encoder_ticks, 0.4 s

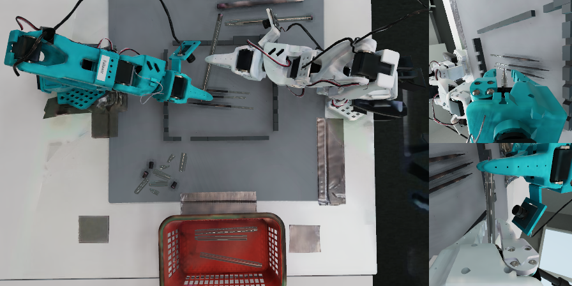R joints 12 -16 79 -40 3, 36 8 67, 14 91 -39, 6 39 92, 8. L joints 15 -47 77 11 0, -29 19 59, -10 -73 -68, 13 67 -73, 21. Camera -117 -19 865, 1 2 -100, 5 -100 -2
2184,1871,2945,1591,2079,8,2216,1518,2925,2172,2044,21

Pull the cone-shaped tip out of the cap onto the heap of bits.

2177,1887,2946,1567,2079,0,2207,1531,2891,2186,2038,0
